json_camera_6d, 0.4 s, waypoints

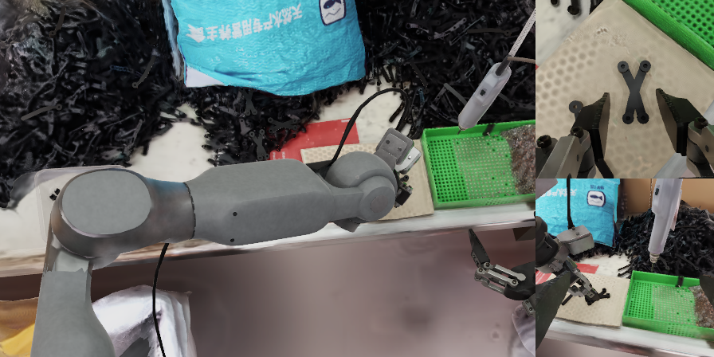R 339 61 964, -26 -75 61, 96 -25 10, 100. L 220 8 1187, 30 1 95, 77 58 -25, 37. Camera 1143, 0 -39 -92
{"right": {"position": [0.339, 0.061, 0.964], "rotation": [-0.079, -0.608, -0.790, 0.963, -0.252, 0.097], "gripper": 0.100}, "left": {"position": [0.220, 0.008, 1.187], "rotation": [0.558, -0.812, -0.170, 0.774, 0.583, -0.246], "gripper": 0.037}}

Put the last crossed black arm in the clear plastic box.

{"right": {"position": [0.339, 0.061, 0.964], "rotation": [-0.079, -0.608, -0.790, 0.963, -0.252, 0.097], "gripper": 0.100}, "left": {"position": [0.195, -0.001, 1.175], "rotation": [0.433, -0.896, -0.096, 0.876, 0.443, -0.191], "gripper": 0.028}}
